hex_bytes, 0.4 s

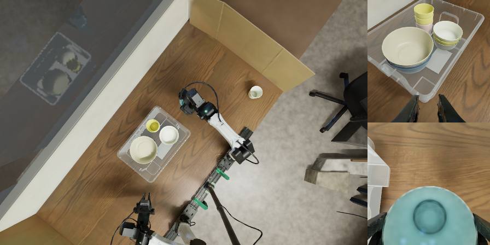R 11 1223 210, -44 84 31, 59 2 81, 77. L -195 1184 -297, 6 49 87, 100 -1 -7, 20. Camera 1443, 0 100 7, 100 0 0

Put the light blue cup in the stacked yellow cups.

92456D82C8B48066FA47B800800800800800800C82
